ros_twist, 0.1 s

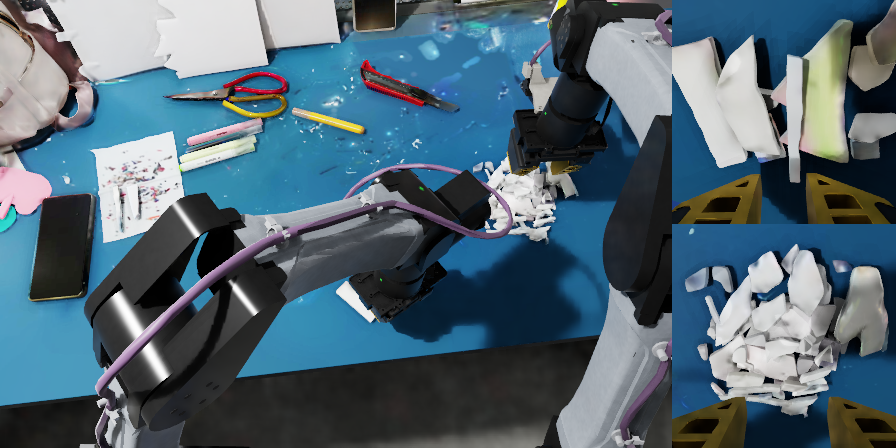R 401 -256 79, -1 0 -100, 4 -100 0, 36. L 224 -52 30, -1 2 -100, 58 -81 -2, 18. Camera 0 -5 719, 44 4 -90, 2 -100 -3

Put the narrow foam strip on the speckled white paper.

right_twist: {linear: {x: 0.000, y: 0.000, z: 0.000}, angular: {x: 0.00, y: 0.00, z: 0.00}}
right_gripper: {position: 0.036}
left_twist: {linear: {x: 0.002, y: 0.004, z: 0.004}, angular: {x: 0.00, y: 0.00, z: 0.00}}
left_gripper: {position: 0.018}
